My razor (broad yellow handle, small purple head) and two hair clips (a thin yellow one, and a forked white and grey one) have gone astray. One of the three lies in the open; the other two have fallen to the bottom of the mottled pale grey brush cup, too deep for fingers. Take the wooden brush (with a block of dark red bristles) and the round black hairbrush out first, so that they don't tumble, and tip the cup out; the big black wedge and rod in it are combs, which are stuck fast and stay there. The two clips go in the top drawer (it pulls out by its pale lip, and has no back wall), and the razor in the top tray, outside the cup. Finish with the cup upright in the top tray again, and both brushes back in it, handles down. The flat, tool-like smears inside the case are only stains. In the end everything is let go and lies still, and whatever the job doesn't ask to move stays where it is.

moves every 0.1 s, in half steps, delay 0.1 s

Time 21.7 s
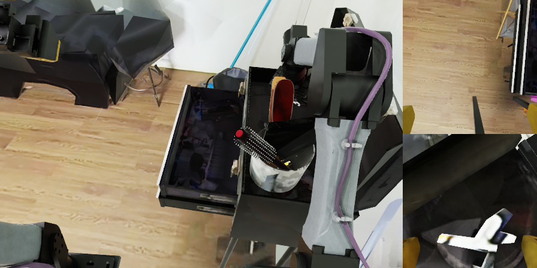C551 R576637403532587538576500435085 L427560343502588547600500495093

R503530497
R504530494
R503528492
R501526493
R498526490494500502500
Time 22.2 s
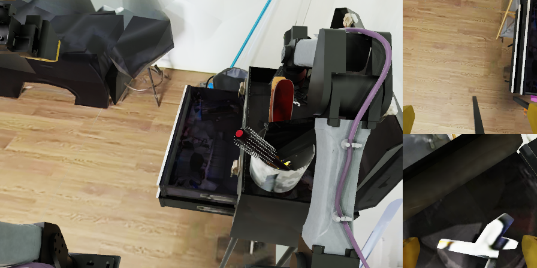C551 R576638404533586540576501436085 L427560343502588547600500495093

R498526490493500503500
R498526490493500503500
R498526490493500503500
R498526490493500503500
R498524490493500503500
R498524490493500503500
R498524490493500503500
R498524490493500503500
R500512494493500503500
R499500498493500503500
R499500498493500503495
R499502496493500505495
R497500493495500504490
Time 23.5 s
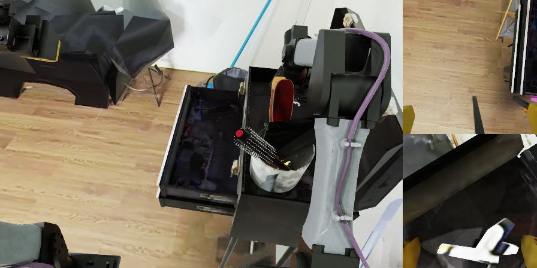C551 R577638405533586539577500436082 L427560343502588547600500495093

R495502493495500504490
R493502494495500504490
R491502493495498504490
R489502494495498504490
R491500493495498504490
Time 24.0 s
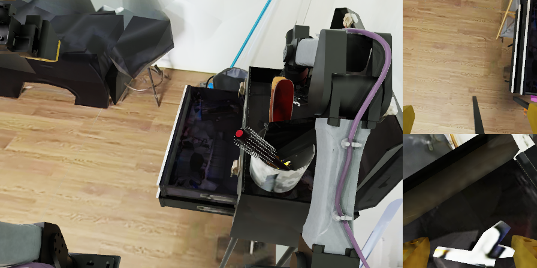C551 R578638405533586539576500435065 L427560343502588547600500495093

R491500495494500502490
R492500497497500503490
R492500497496500501490
R492500497498500501490
R494500496498500501495
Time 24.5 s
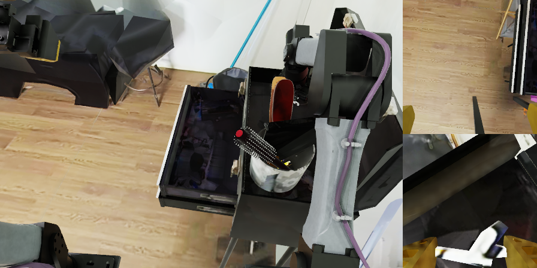C551 R578638404533586539576500436053 L427560343502588547600500495093

R496500495498500501495
R499500496498500501495
R499500496498500501505
R499500496
hold
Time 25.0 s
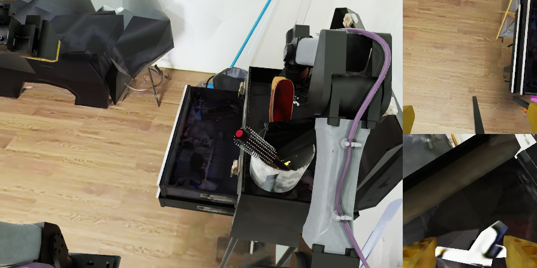C551 R578638404532586538576500435053 L427560343502588547600500495093

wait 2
R499480487494500500500
R497460477488500503500
R499428481490500497500
R501394493499500492500
R474372510507494480500
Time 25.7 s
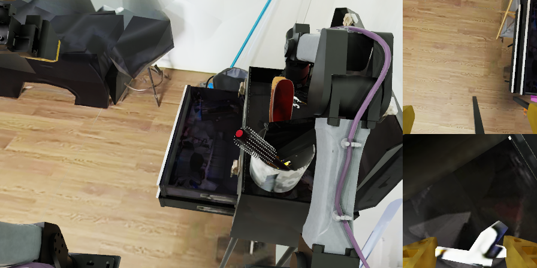C551 R576637399530591529577495436053 L427560343502588547600500495093

R448352527517488467500
R394346538522472470500
R356340544528458478500
R345346542532446487500
R350354540533442491500
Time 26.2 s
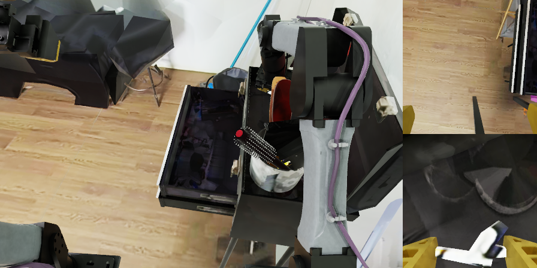C551 R557629398532591527585485450053 L427560343502588547600500495093

R345378527530436501500
R317408515526428505500
R321438498522432511500
R335454497522440513500
R372474503521458515500
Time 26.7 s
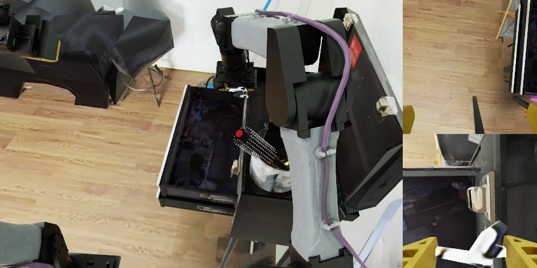C551 R526625393517592534598486487053 L427560343502588547600500495093

R395486512519474516500
R434514528520494513500
R463548536516508509500
R485582543515512505500
R493600542514510503500
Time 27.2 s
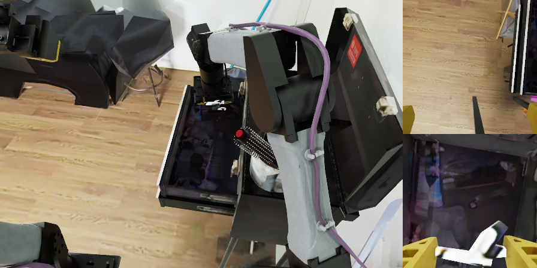C551 R511634388509595531600491499053 L427560343502588547600500495093

R492582540519506503500
R490558545523504504500
R490530549526502505500
R491516547526502505500
R492500544523502504500
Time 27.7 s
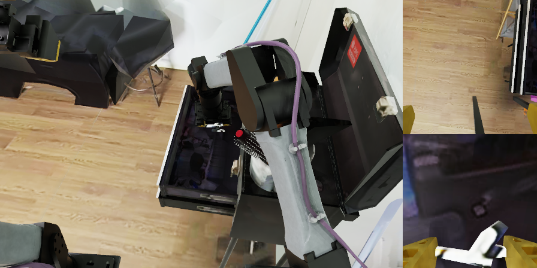C551 R512655386511596525599489497053 L427560343502588547600500495093

R492494544523502504500
R492492544523502504500
R491492542523502504500
R491492542523502504500
R491494542523502504500
R492492544523502504500
R492492544523502504500
R492494544523502504500
R491492542523502504500
R491492542523502504500
R492492544523502504500
R492492544523502504500
R500500500500500500500
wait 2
R500498504
R500498506502500499524
R500498506502500499524
R498500505503500501515
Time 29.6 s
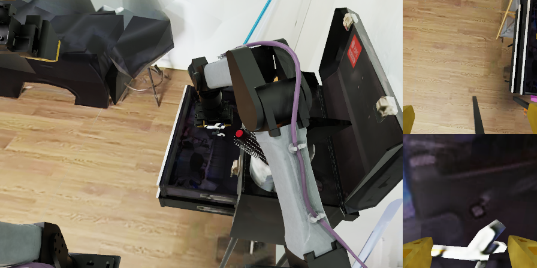C551 R513655386512596524599488496068 L427560343502588547600500495093

R492502507
R492502507
R494502507
R498470494500498500500
R502438482493498499500
R497390482499494496500
R493342481502490495500
R486292482516486498500 L544508508511522489494
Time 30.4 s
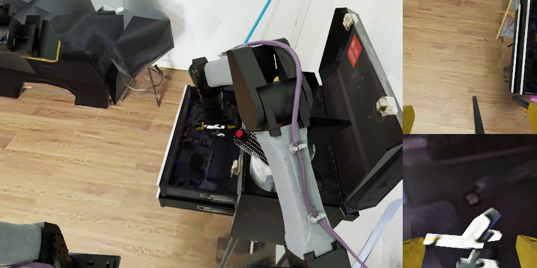C551 R514654383513597519599488497075 L427560343502588547600500495093

R481252486531484503500 L588514515520542479494
R499242475539486506495 L639530509529566469491
R522260453536488505495 L669530502536582462494
R545290435534486499492 L681528495544590459491
R556306430535484495495 L683524494549592455493
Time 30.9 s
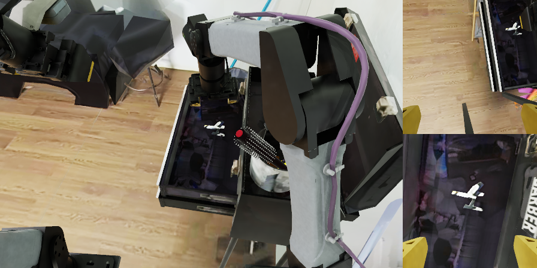C551 R511617376507595531600491504070 L445569342528584547593488466081

R566312427539482491493 L681520490552594453490
R573310428547480488500 L678514487556594452494
R587330427549492493500 L674508483562592451491
R600352426548504500500 L669502476568590449494
R623396430543524511500 L662498470571586450491
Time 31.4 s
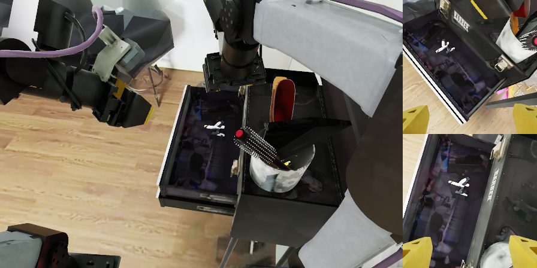C551 R520589359502588548599491513063 L477584337570563534556480420067

R636430435542540518500 L655496468571580452493
R611462465540538519500 L645510475557562460500
R578474497541530516500 L634528481539544469500
R543490528532518511500 L607526483522528480500
R527502541524510507500 L585520488510518487500
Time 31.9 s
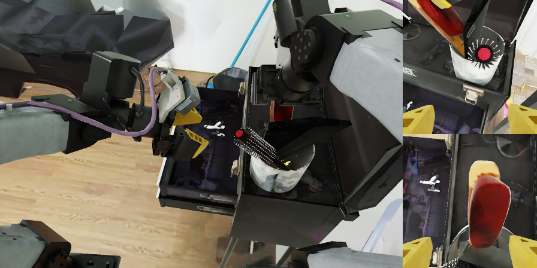C551 R542588347508583555600496492063 L505595329590542511515495401059

R516484539526506505500 L549502498509508490500
R511472534525504503500 L526494505508502493500
R508460527524504501500 L512488508506498493500
R510456524526504500500 L509488505505498496500
R511456522524504501500 L508492503
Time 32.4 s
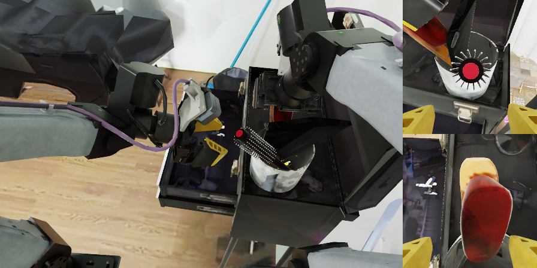C551 R543592349507583556599498490063 L513598328592539507509497400059

R510458520524504501500 L507494501
R510460515520504501500 L505494502
R506466510517502500500 L503496501
R504472505513500499500
R503484503508500499500
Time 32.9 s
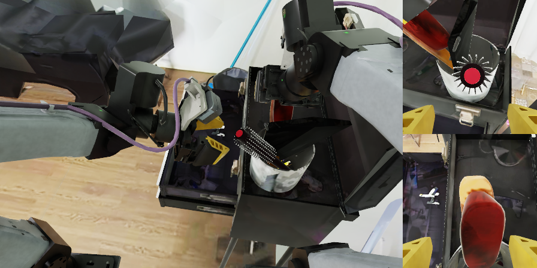C551 R544589351507579561599500489063 L513597328592538508509498400059

R504494500
R504502499
R503504497
R501504497
hold
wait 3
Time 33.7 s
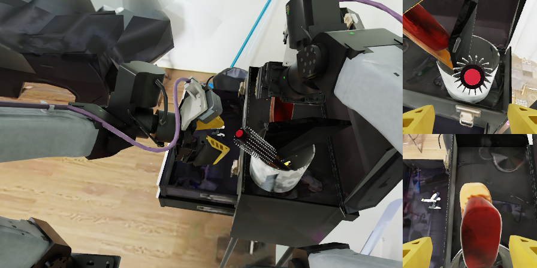C551 R544587352507576565599501489063 L514597328592538508509498400059

hold
R504514520 L524504506501498497500
R507526540504502499500 L546506514505494496500
R510544552502502499500 L563514513505496496500
R512560558497502499500 L569510516505494496500
R510558546496502500500 L562498516506496493500
R506550536494502500500 L556490516506498493500
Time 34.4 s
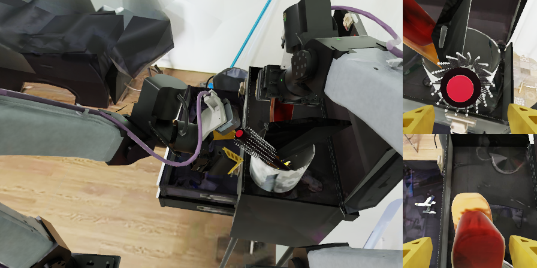C551 R546593357509577564599499487063 L522605327591541506508496400059

R501532525 L537480518506498493500
R500518517 L522476517506498493500
R499510513 L513472516506498493500
R498508512 L512474515506498493500
R499510509 L511474513506498493500
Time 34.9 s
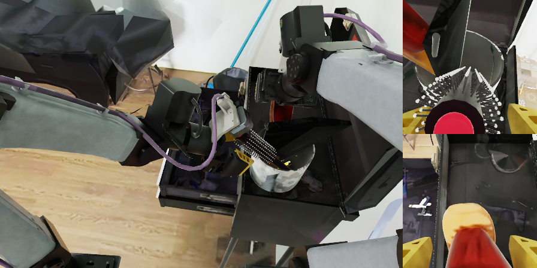C551 R547597360510578562599499486063 L526606327591541506508496400059

R499510509 L511476513506498493500
R499508507 L509478512504500494500
R496506506 L505488507
R495502504 L501496504
R497498503
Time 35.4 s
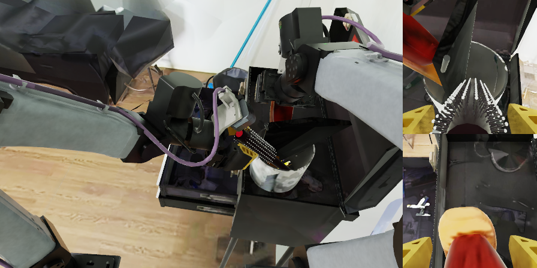C551 R547599361510578561599498486063 L528602329592538508509499400059

R497496503
R496498501
R496498501
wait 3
L500500496
L500500496
R501496502503500501460 L500500496500500500460
R501496502503500501460 L499500498500500500460
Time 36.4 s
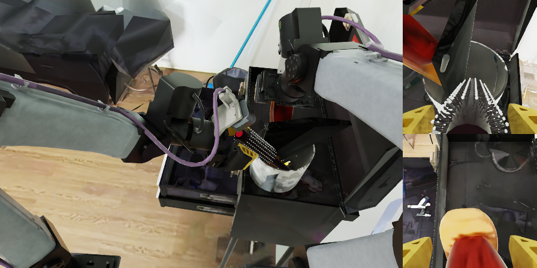C551 R547599361510578561599499486063 L528603329592538507509498400059

R500496500502500499460 L499500498500500500461
R500498500500500500476 L498500501500500500481
R500498500500500500488 L499500498500500500488
R499498498501500502489 L499500498500500500489
R499498498501500502489 L499500498500500500489
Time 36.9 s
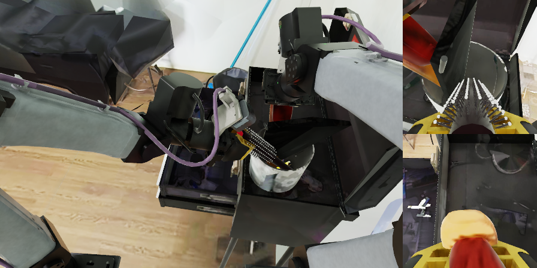C551 R547598361509578562599499487013 L528603329592538507509498400013

R500480506511500500490 L491490493495500504490
R503460514523500497490 L481480486493500509490
R503446514525500497490 L465450477491502510490
R504434511525500497490 L450422472491504510490
R505410517524500495490 L436398469492506507490
R507388527526500494490 L424390470495508504490
R508364531525500492490 L412390468495508504490
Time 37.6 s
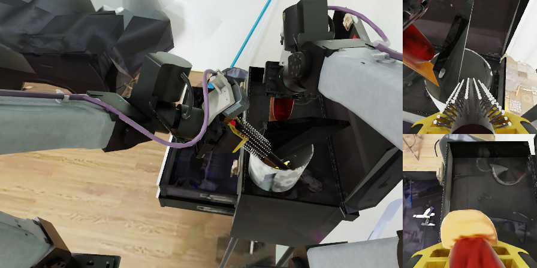C551 R546591364509572569599500487013 L522590326591540506509495401013

R511366523519500493490 L402394466493508505490
R514372514512502491490 L405406467483504505490
R515380511507502491490 L409418467472500505490
R518416512496500484490 L414452478458488508490
R520448513484496476490 L415478491449478512490
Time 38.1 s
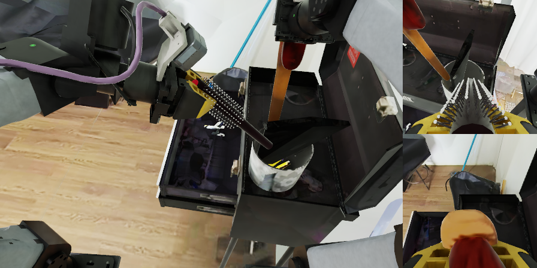C551 R546560372508557582599502489013 L505568326592539507512490401013

R524504518463490465490 L396490526467460515490
R527540526448484456490 L380484554488444520490
R529572523437480456490 L365476577509436522490
R530586516430478459490 L359470588519432527490
R530592505428478466490 L355470594524436529490
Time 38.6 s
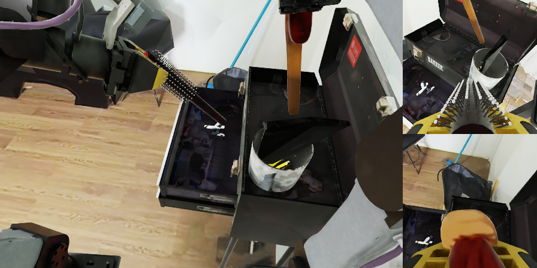C551 R548558382511569571599485500013 L484563339582547532544481412013

R528592500430478470490 L353474595526438533490
R525606492429478479490 L359478590524444533490
R523618489429478483490 L367486587519448531490
R526642494430484491490 L394492568512462525490
R525658499433486499490 L416490553512472519490
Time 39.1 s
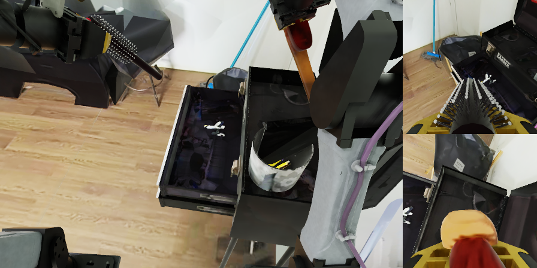C551 R551572389514586549595475517013 L460559356558551563574499433013

R523674493437496510490 L452484530510484515490
R519680484442502521490 L474482517511492511490
R522678459442502521490 L487482510510496509490
R524670445444500520490 L488486507510496509490
R519658445453498512490 L488486507507496508490
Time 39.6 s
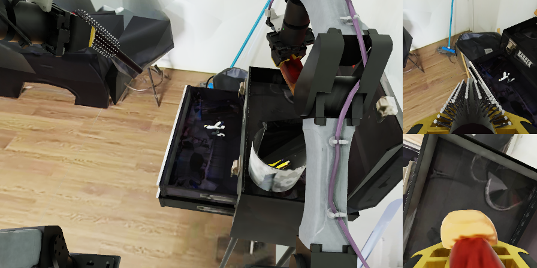C551 R558606394507598517597489524013 L451559362548553570581504441013

R511650457464496508490 L490486506507496508490
R502628467476496505490 L491486506507498506490
R496610474482494503490 L493490505506498504490
R496586474484496502490 L496494501
R496570469484496502490 L496498501
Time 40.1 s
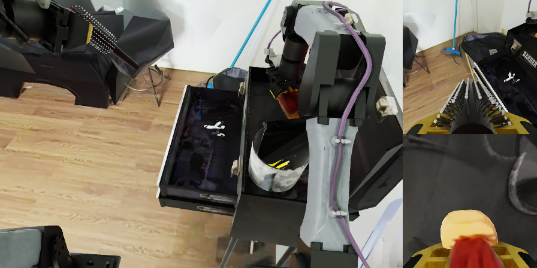C551 R560629389503600502597496525013 L450558362546552572581508442013

R496552467484496502490
R496542467482496503490
R496532469484498502490
R496528469484498502490
R496528469484498502490
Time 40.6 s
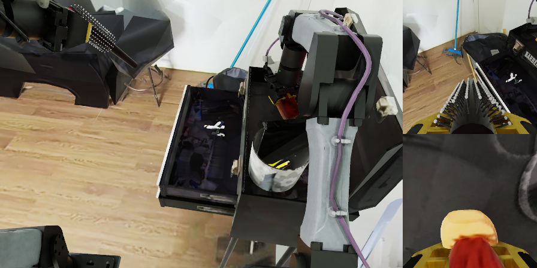C551 R560633388503600501597497525013 L449558363545552573582509443013

R496528469484498502490
R497528471486498501490
R497526475486498501490
R497518482490498502490
R498506490
R499494496
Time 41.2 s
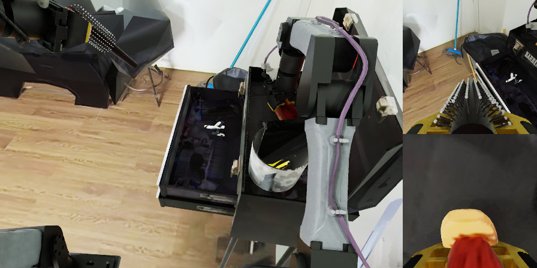C551 R560638385503600495596499526013 L449558363545552573582509443013

R499492498
R499492498
R499492498
R499492498
R499492498
R499492498
R501492497
R501492497
R502492499
R503492501
R503492501
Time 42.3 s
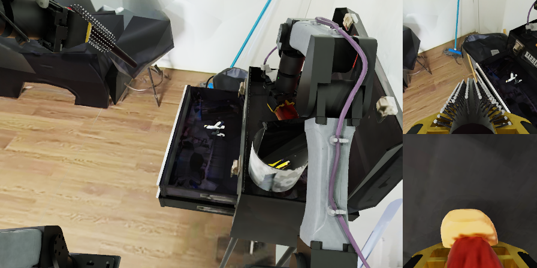C551 R560638384502600494596500527012 L449557363545552573582509443013

R503492501
R501492502
R501492502502502499540
R501492502502502499540
R501492502502500499535
R501492504502500499509
R501492504502500499505
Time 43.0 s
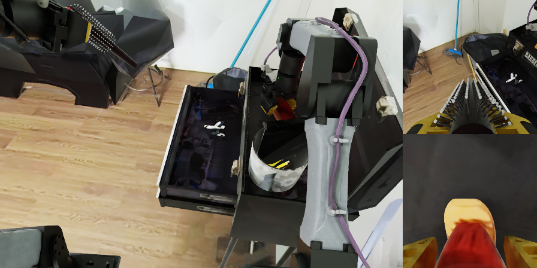C551 R560638384502600493596500527054 L449557363545552573582509443013

R501492504
R502492506
R500494506
R501458491496500500500
R500422474488500498500
R502386473492490486500
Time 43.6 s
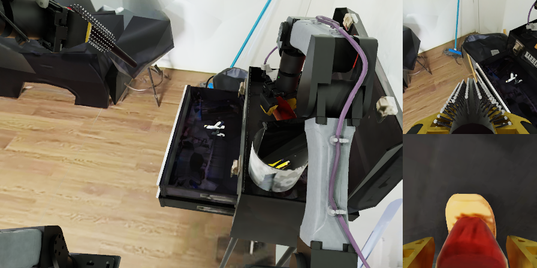C551 R560635384502600492596500527058 L449557363545552573582509443013

R503368469497480471500
R486358448499464460500
R468350435502450450500
R450354419505438447492
R451364410506434444492
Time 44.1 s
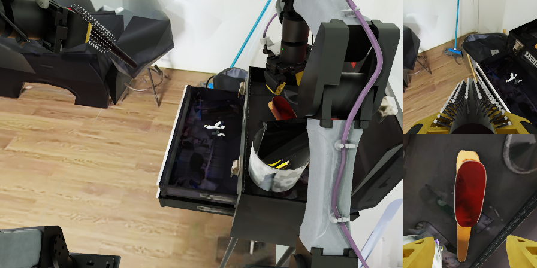C551 R557607377518598499590484540057 L449558363545552573582509443013

R463384401506432444491
R472398403508430443495
R477422389500424446493
R477440378495418448495
R483470371482414454500
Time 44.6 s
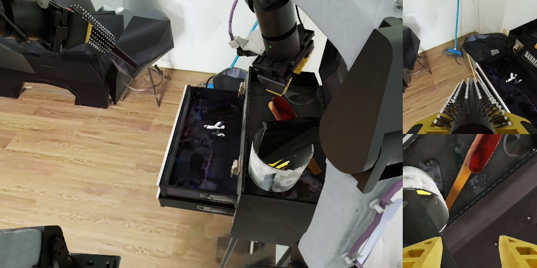C551 R546583351540590516556461573044 L449558363545552573582509443013

R488492367471414455500
R508528389457424452500
R524556409448432445500
R542592444442448441500
R551614465440458440500
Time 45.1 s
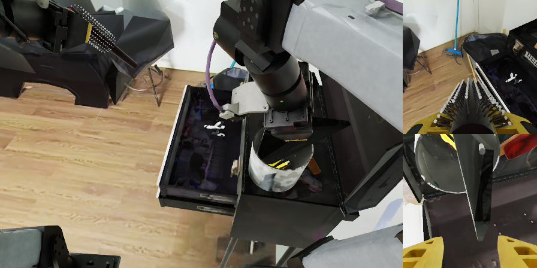C551 R545584324550584521507472596043 L449558363545552573581509443013

R539620489458474454500
R520622512477484470500
R505612524491490484500
R501604525499492487500
R505586517497492488500
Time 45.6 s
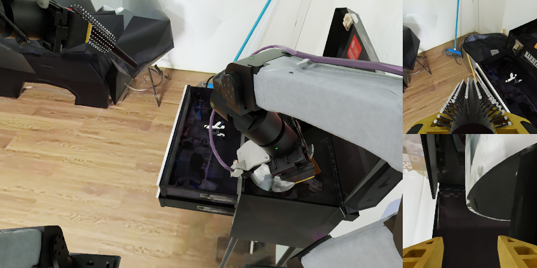C551 R551604318563577507492497600043 L449558363545552573581509443013

R510574509495494487500
R510548509495494487500
R508530510497494488500
R508520510497494488500
R511518506495494487500
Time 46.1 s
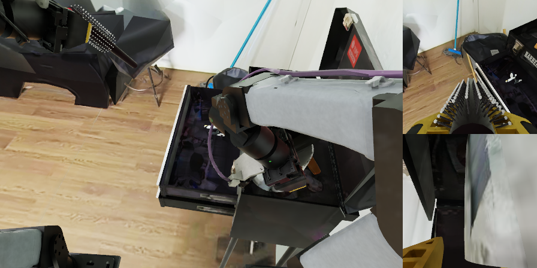C551 R550614318563577508491497600043 L449558363545552573581509443013

R512516504495494487500
R512516502494494485500
R512512502496496489500
R506506504497496493500
R503500503
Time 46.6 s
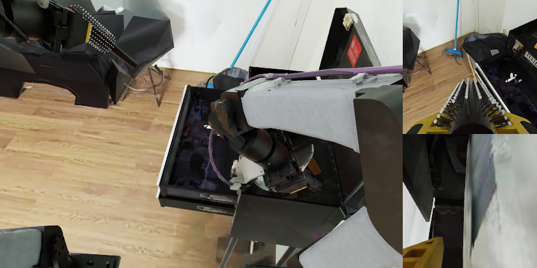C551 R552616319567574507490500599043 L449558363545552573581509443013

hold
hold
hold
hold
R499502498500502500460
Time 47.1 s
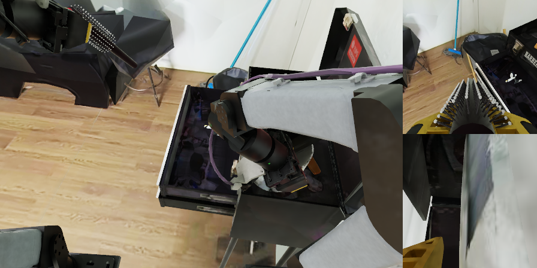C551 R552616319568573508488500599043 L449558363545552573581509443013

R499502498500502500460
R499502498500502500480
R499502498498502501491
R499502496498502501491
R499502498498502501491
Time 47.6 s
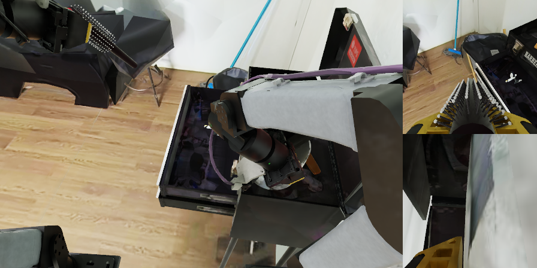C551 R552616319568573508488500599010 L449558363545552573581509443013

R504474488493502499491
R508446477489502494491
R506416483492502497491
R501390493499504498491
R475388523522512511492
R454396542540522519492
R429418560552536533492
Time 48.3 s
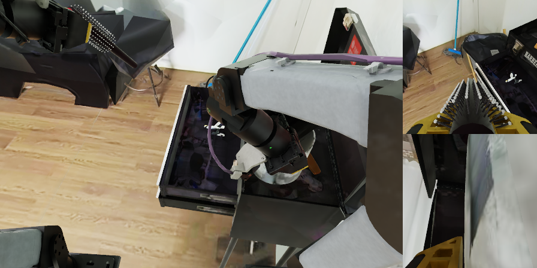C551 R551607319568573504490504599010 L449558363545552573581509443013

R410440572554546543492
R407468574546554551492
R408484573542560557492
R415490573541566559492
R415490579544570562492
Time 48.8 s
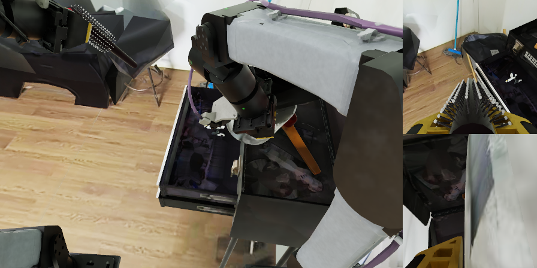C551 R535599334549586509522478595010 L449558363545552573581509443013

R418492591547574563492
R416492596547576565492
R411490602546576566492
R407486608546574568492
R402484612546574572492
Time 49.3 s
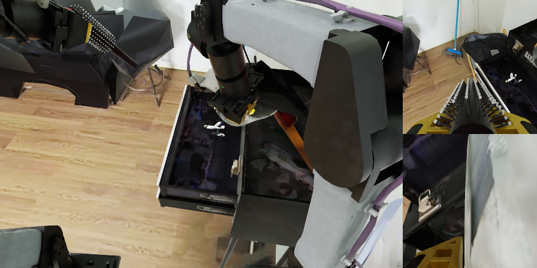C551 R523602347525596508566477571010 L449558363545552573581509443013

R400482615545572575492
R394478624543570580492
R389472632540568583492
R386468640539564588492
R382462646539560592492
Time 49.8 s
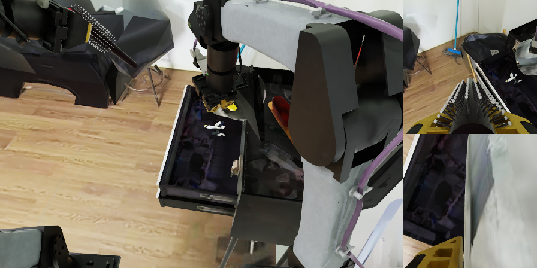C551 R509609360496599515594499533009 L449558363545552573581509443013

R380456649538554595492
R379452651538550597492
R389456643543540591492
R401458634547530585492
R428458602556516566492
